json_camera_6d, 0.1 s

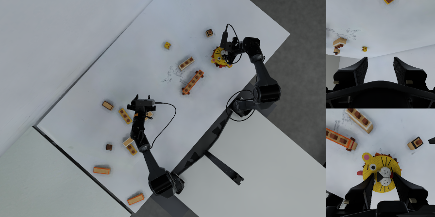R 345 -304 1261, -25 -1 97, 22 -97 5, 50. L -105 -59 1202, 7 -76 65, -100 -5 4, 54. Camera 1340, 0 -4 -100
{"right": {"position": [0.345, -0.304, 1.261], "rotation": [-0.943, -0.227, -0.244, 0.223, -0.974, 0.045], "gripper": 0.050}, "left": {"position": [-0.105, -0.059, 1.202], "rotation": [0.001, 0.653, 0.757, -0.998, -0.050, 0.044], "gripper": 0.054}}

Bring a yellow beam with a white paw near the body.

{"right": {"position": [0.345, -0.304, 1.261], "rotation": [-0.943, -0.226, -0.244, 0.221, -0.974, 0.047], "gripper": 0.051}, "left": {"position": [-0.124, -0.032, 1.206], "rotation": [0.034, 0.676, 0.736, -0.999, 0.016, 0.031], "gripper": 0.056}}
